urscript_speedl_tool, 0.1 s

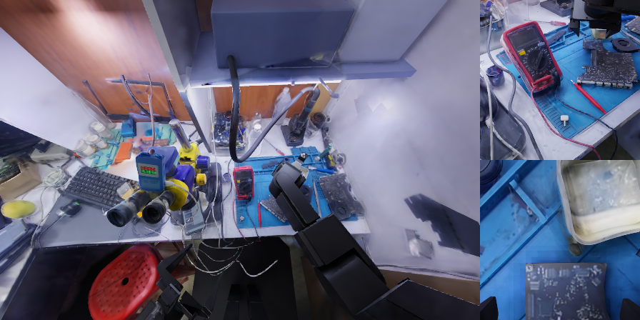R 204 607 266, 27 91 30, 75 0 -66, 69. L -91 452 -25, 52 32 79, 83 0 -55, 100. Base. Camera 654, 0 86 51, 100 0 0

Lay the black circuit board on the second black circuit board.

speedl(in_tool([-0.012, -0.007, 0.062, 0.01, -0.03, 0.07]), a=5) # right
rq_move(72) # right
speedl(in_tool([0.000, 0.000, 0.000, 0.00, 0.00, 0.00]), a=5) # left
rq_move(2) # left
set_base([0.000, 0.000, 0.00])
